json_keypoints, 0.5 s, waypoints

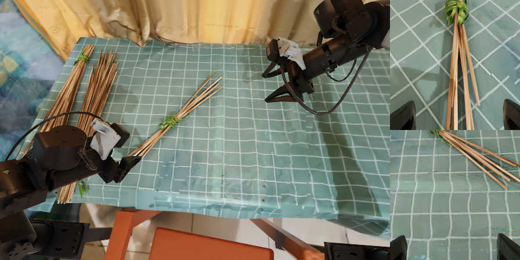R 387 -151 151, -1 68 -73, 100 2 0, 76. L 223 212 68, 56 -44 -70, -62 -78 0, 75. Camera 54 3 557, 44 6 -90, 7 -100 -3
{"right": {"points": [388.3, -232.8, 239.5, 338.7, -152.3, 151.4, 434.7, -150.4, 151.4]}, "left": {"points": [155.1, 265.5, 151.4, 193.5, 175.3, 67.6, 252.2, 249.6, 68.0]}}

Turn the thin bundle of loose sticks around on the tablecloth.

{"right": {"points": [387.4, -228.8, 239.3, 333.1, -147.5, 155.0, 427.8, -141.5, 153.3]}, "left": {"points": [157.4, 263.1, 153.4, 200.9, 170.9, 74.3, 257.7, 246.5, 73.9]}}
